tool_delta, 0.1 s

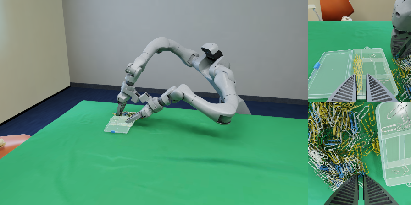R -235 736 1788, -34 93 15, -40 0 -91, 11. L -158 722 1652, -81 56 15, 18 0 98, 21. Camera 754, 0 34 94, 100 0 0

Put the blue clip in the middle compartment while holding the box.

R503500499500500499502 L500500500500500500501
